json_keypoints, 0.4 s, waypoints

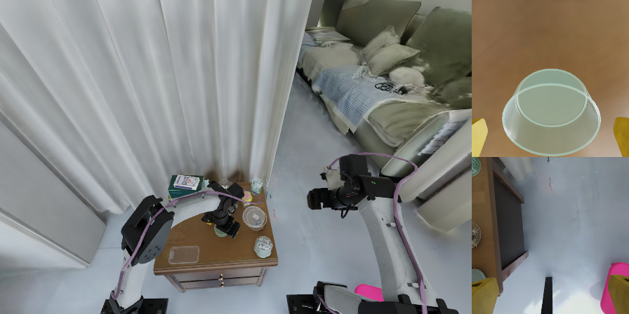R 263 -336 239, 42 0 -91, 0 -100 0, 82. L 271 30 34, -1 2 -100, -50 -87 -1, 94. Camera -89 -11 822, 70 -3 -71, -2 -100 2
{"right": {"points": [212.8, -335.8, 348.4, 262.7, -285.0, 239.3, 262.8, -386.6, 239.3]}, "left": {"points": [271.2, 27.9, 153.6, 242.1, -19.5, 33.0, 299.0, 78.9, 34.2]}}

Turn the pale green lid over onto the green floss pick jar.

{"right": {"points": [212.6, -335.8, 348.3, 262.7, -284.7, 239.3, 262.7, -386.8, 239.3]}, "left": {"points": [273.5, 25.5, 144.5, 245.0, -22.5, 23.8, 302.4, 76.4, 25.1]}}
